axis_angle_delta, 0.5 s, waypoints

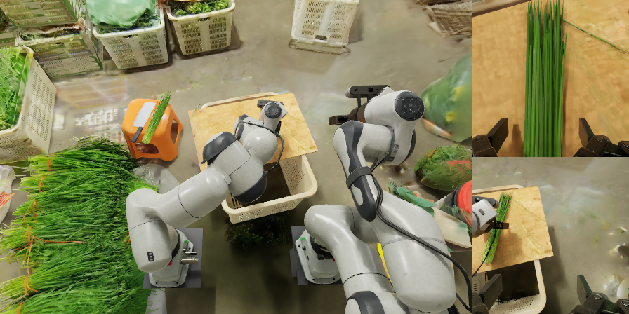R 350 -360 407, 48 -2 -88, 0 -100 3, 88. L 596 -129 22, 41 -5 -91, -12 -99 0, 84. Camera -197 45 1205, 46 -1 -89, -2 -100 0

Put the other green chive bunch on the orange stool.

left position: 0.3 -0.2 -0.4; rotation: -0.47 -0.41 0.78 0.4; gripper: 8.4
